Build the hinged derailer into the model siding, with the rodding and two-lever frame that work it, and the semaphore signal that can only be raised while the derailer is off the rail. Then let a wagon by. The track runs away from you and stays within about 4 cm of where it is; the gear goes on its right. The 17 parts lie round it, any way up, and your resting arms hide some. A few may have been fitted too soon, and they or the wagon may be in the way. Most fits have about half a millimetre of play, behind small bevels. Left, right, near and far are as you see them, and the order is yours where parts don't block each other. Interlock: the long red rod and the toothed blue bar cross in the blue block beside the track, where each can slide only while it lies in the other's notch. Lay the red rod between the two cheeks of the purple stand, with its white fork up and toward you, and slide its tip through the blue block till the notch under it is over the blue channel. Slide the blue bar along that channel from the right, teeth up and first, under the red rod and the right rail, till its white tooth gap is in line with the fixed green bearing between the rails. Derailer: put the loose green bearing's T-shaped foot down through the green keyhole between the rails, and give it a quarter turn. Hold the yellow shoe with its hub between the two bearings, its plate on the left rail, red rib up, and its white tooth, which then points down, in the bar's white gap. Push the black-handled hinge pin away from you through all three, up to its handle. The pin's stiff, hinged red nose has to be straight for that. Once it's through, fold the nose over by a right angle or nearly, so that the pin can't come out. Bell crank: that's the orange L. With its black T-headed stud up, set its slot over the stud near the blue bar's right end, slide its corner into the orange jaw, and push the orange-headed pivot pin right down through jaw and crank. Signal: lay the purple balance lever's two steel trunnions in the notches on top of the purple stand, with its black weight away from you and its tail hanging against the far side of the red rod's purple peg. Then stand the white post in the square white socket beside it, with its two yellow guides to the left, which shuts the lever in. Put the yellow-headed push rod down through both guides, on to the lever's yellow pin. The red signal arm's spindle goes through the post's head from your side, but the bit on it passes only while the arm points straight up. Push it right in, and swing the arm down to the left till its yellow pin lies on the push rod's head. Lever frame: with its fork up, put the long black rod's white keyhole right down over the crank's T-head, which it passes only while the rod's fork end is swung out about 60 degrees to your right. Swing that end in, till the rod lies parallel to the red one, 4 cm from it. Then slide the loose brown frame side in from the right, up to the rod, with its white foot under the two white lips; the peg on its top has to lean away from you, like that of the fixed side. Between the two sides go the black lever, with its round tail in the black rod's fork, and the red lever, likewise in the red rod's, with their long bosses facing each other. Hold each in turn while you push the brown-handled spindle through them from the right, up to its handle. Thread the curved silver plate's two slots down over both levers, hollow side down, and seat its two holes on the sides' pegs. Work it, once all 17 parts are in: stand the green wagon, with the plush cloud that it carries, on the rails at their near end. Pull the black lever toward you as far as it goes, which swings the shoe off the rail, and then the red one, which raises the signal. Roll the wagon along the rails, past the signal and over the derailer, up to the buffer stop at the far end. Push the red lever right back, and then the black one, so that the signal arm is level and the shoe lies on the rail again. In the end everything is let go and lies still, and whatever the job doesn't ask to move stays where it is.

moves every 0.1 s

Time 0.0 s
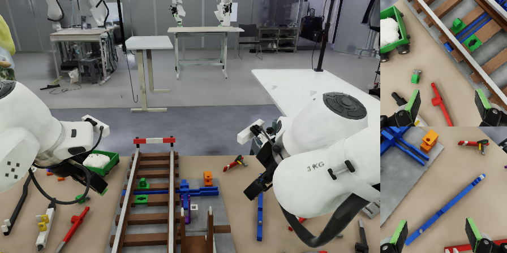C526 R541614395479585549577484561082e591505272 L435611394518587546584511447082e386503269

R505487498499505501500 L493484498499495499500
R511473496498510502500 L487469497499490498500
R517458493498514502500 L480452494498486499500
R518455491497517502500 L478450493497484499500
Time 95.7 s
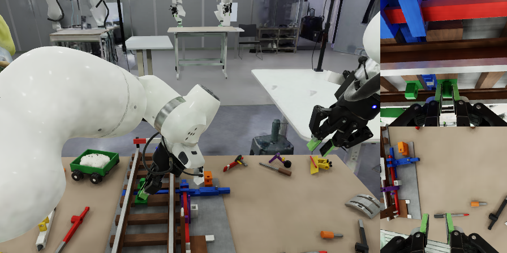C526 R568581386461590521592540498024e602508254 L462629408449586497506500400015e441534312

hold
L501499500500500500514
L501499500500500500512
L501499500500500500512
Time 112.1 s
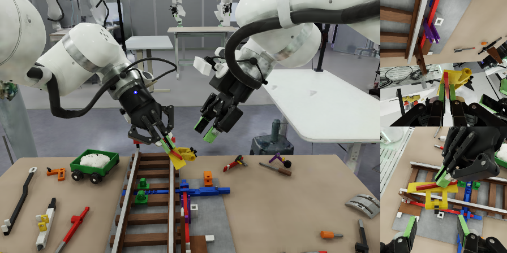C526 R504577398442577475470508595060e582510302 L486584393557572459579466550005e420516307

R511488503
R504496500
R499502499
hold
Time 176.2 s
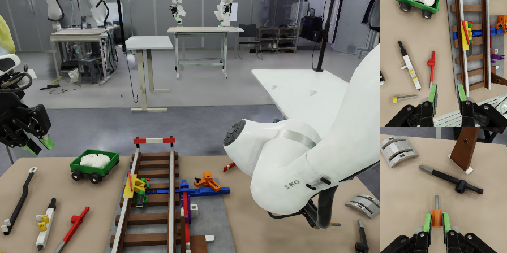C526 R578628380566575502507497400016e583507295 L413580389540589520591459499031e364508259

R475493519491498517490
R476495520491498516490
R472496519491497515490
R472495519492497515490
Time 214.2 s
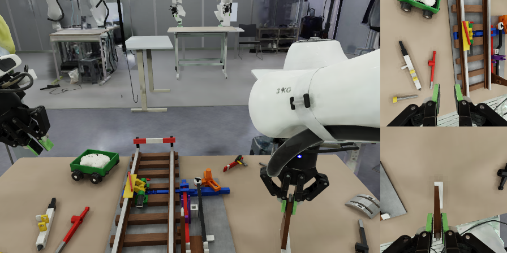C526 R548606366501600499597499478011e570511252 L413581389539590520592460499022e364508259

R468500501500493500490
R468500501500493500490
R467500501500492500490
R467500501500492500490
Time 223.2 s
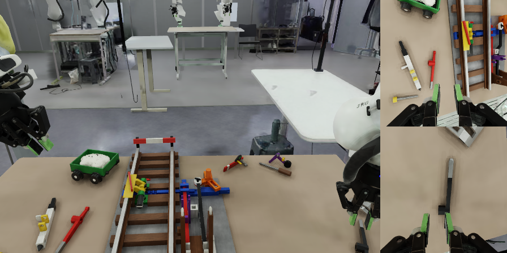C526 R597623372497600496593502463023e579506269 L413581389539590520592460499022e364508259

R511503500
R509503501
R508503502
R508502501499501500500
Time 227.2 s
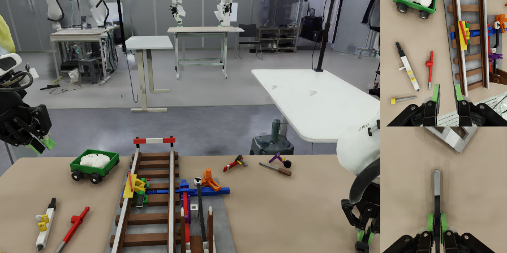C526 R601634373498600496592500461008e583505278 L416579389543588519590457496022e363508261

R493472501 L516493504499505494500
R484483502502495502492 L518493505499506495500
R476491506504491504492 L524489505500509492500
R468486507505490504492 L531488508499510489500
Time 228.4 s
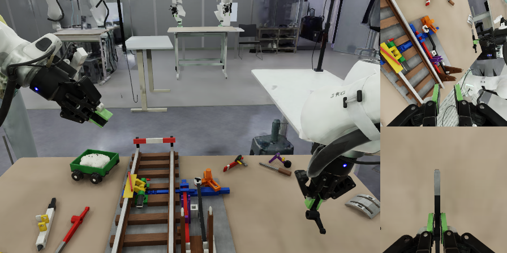C526 R567613378486598512599514501008e580507260 L450565398578562498558426465022e369505284

R468485506506490502492 L528488507502508488500
R468485507506490502492 L529488508503507488500
R469486507506491502492 L529488508503507488500
R469485507506491501492 L528496505502505492500
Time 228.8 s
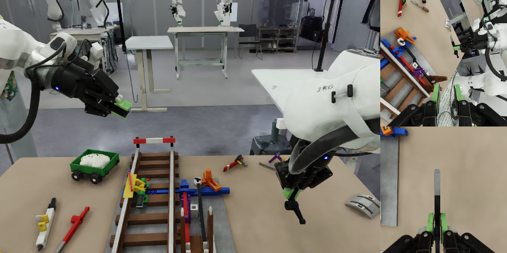C526 R554607381482597518597515517008e581507257 L463561400587549492541420457022e377505291

R468485506506490501492 L528502503501503495500
R468485506506491501492 L529509499
R469485507507491502492 L527513498
R468485507507491501492 L514509499
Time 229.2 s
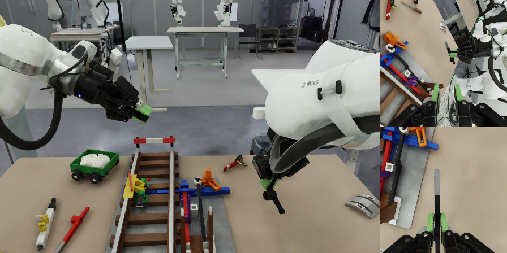C526 R540601383477594525594514533008e582507257 L474565400588547491538419456022e384505294

R468486507506491501492 L504502500
R468486508506491501492 L496498501
R469486509507491501492 L498498499
R468485507507491501492
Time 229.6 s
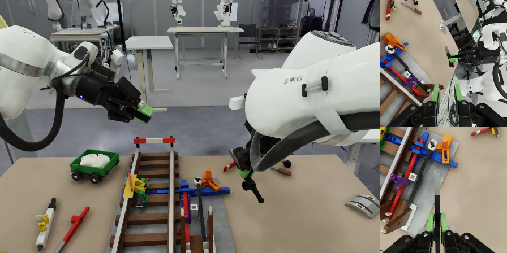C526 R527595385473591531588511547008e583507258 L474565400588546491538419456022e385505295

R467485506507491500492
R467485507507491500492
R469486509507491500492
R469486508508491500492
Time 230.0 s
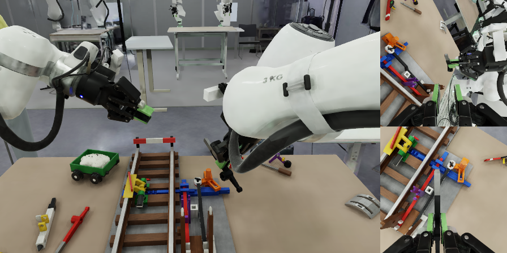C526 R514589388468588536580505559008e583506260 L474565400588546491538419456022e385505295

R469486508508492499492
R481492505504496499492
R483493505503496500492
R484491506504495500492
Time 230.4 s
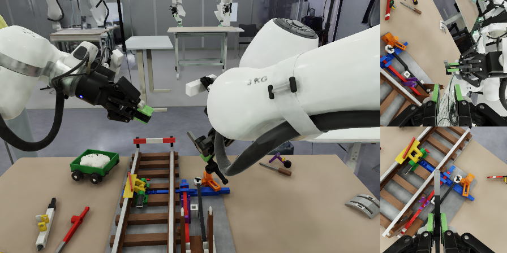C526 R505585389466585540575499566008e582506263 L474565400588546491538419456022e384505295

R479490505505495500492
R487494503503497499492
R491495504502498500492
R491495504502498500492
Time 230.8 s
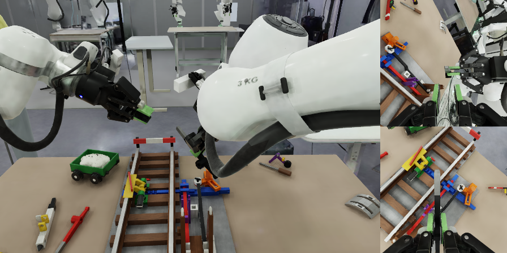C526 R500583390464583542572496569008e582506265 L474565400588546491538419456022e384505295

R489495504503498500492
R491497503502498500492
R493496503502498500492
R493496503
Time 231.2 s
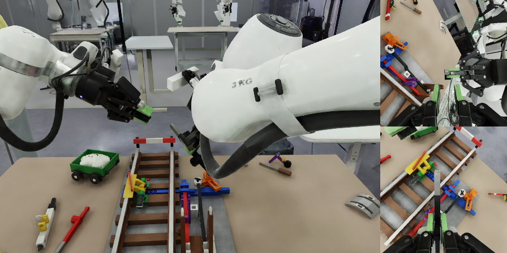C526 R497582391463582544570493571008e581506266 L474565400588546491538419456022e384505295

R492496503502498500492
R492497503
R495498503
R498499502
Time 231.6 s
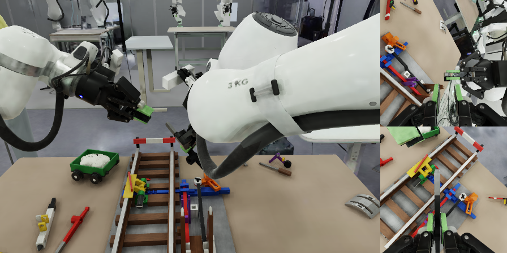C526 R495581391462581544568492573008e581506267 L474565400588546491538419456022e384505295

hold
hold
hold
hold
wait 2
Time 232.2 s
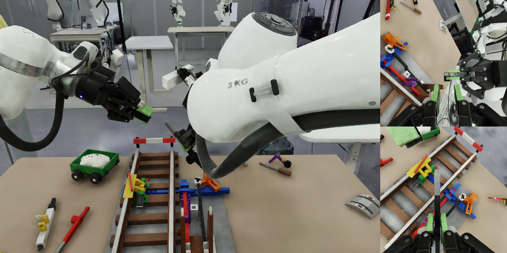C526 R495581391462581544569492572008e581506267 L474565400588546491538419456022e385505295

hold
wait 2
L510506499
L520510498500500501500
L517509500
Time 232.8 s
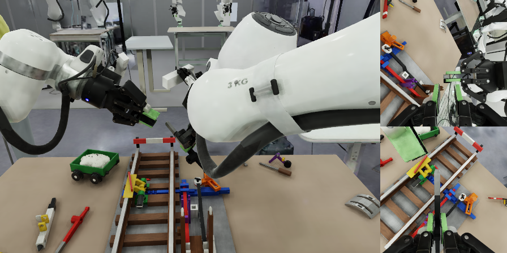C526 R495581391462581544569492572008e581505267 L478567399588547490539419456022e386505295

L514507501
L511505501
L513507500
L513507501
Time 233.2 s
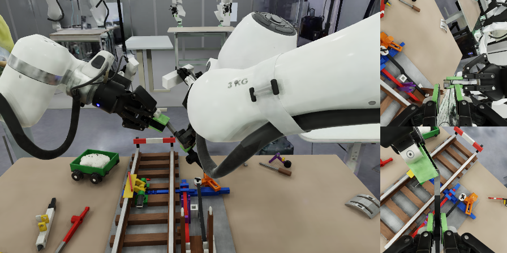C526 R495581391462581544569492572008e581505267 L483570399588547490539419456022e390505296

L509503501
L507502501
L508504501
L507503501
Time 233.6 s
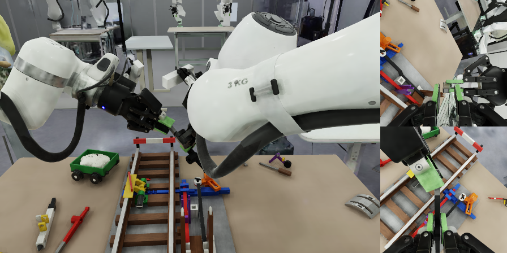C526 R495581391462581544569492572008e581505267 L486571398588547490539419456022e392505296

L506503501
L506502501
L506503501
L505502502
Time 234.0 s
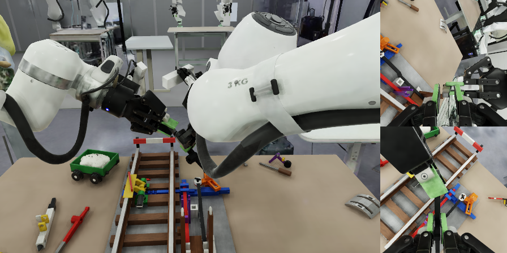C526 R495581391462581544569492572008e581505267 L488572398588547490539419456022e393506296

L502501502
L501500502501500500477
L500500502501500500477
L501500502501499500480
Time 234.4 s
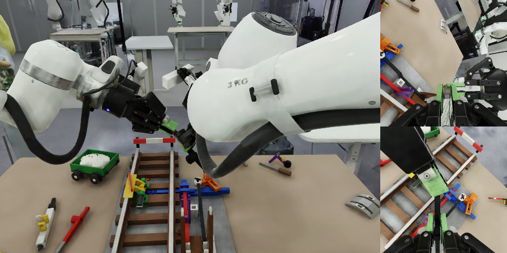C526 R495581392462581544569492572008e581505267 L488573398588547491539419456011e394506296

L501499501500500500489
L501499500500500500489
L501499500500500500489
hold
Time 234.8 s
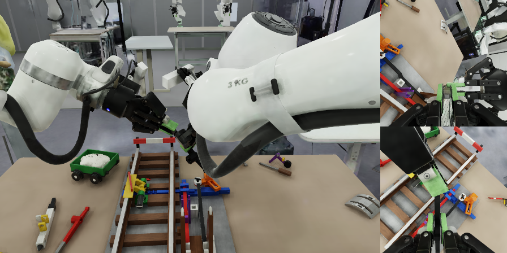C526 R495581392462581544569492572008e581505267 L488573398588547491539419456011e394506296

R500500499500500500514
R500500499500500500514
R500500499500500500514
R501500500500500500506
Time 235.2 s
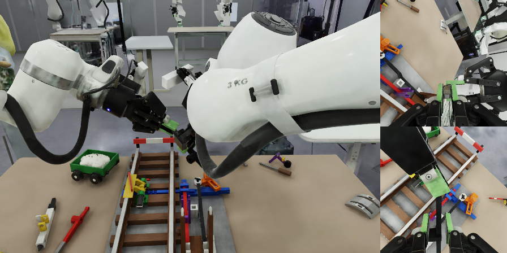C526 R494581391462581544568493572022e581506267 L488572398588547491539419456011e394506296

R505490495
R510481490
R512474485
R512477485
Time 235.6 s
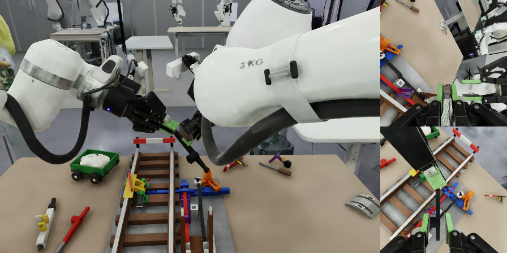C526 R498573387462581544569492572022e583506260 L488572398588547491539419456011e394506296

R511480487
R511479488
R507487491
R502497497
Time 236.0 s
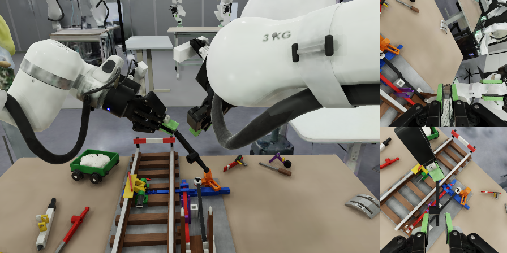C526 R501566383463581544569492572022e585508253 L488572398588547491539419456011e394506296

R500503501
R500501502
hold
hold
hold
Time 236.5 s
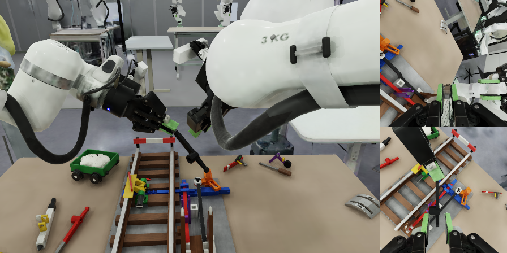C526 R501566384462582544569492572022e585507254 L488572398588547491539419456011e393505296

R508506506501500501511 L499500496504503503490
R516513511501500502511 L499499491507507505490
R523519515502500502508 L499496487510510507490
R521519515502499503500 L498496486511511508490
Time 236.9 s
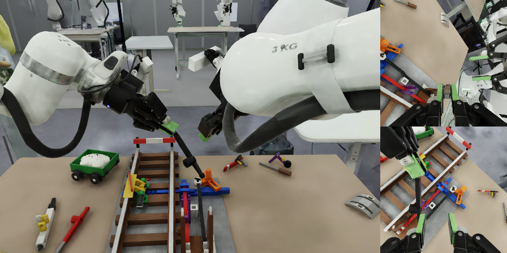C526 R508572388461580546569493572033e587507256 L488572395583555488539428442011e392505295

R521518515502499503500 L498497485510512508490
R522518516502499503500 L498497485510513507490
R522518516502500503500 L497498485509514507490
R521518515502500503500 L497497485509513507490
